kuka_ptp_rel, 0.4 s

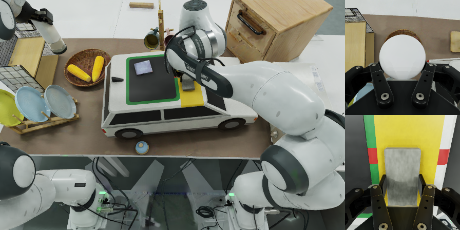R joints 2 -8 27 -111 5 105 21, 440 -90 257, 1 2 -100, 13 -99 -2, 52. L joints 0 -22 8 -111 -3 123 8, 557 472 450, 57 3 -82, 5 -100 0, 62. Camera -130 -46 979, 48 2 -88, 1 -100 -2

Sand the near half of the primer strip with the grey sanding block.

R: PTP_REL {A1 0.91, A2 -6.51, A3 -0.06, A4 -6.48, A5 3.02, A6 0.56, A7 -0.59}
R: GRIP(11.6)
L: GRIP(21.8)
